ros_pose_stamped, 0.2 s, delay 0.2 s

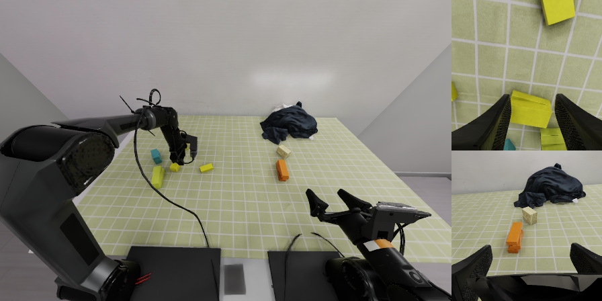R 183 -288 131, 97 4 -25, 2 -100 -7, 100. L 382 219 60, 0 1 -100, -100 -10 0, 45. Camera 16 28 504, 68 -1 -73, -1 -100 1
right_pose: {position: {x: 0.1826, y: -0.2878, z: 0.1307}, orientation: {x: -0.791, y: 0.012, z: -0.611, w: 0.032}}
right_gripper: {position: 0.0998}
left_pose: {position: {x: 0.3819, y: 0.2186, z: 0.0603}, orientation: {x: -0.740, y: 0.672, z: 0.001, w: 0.002}}
left_gripper: {position: 0.0445}

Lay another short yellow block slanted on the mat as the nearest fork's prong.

right_pose: {position: {x: 0.1826, y: -0.2878, z: 0.1308}, orientation: {x: -0.791, y: 0.012, z: -0.611, w: 0.032}}
left_pose: {position: {x: 0.3838, y: 0.2427, z: 0.0601}, orientation: {x: -0.705, y: 0.709, z: 0.000, w: 0.003}}
left_gripper: {position: 0.0451}
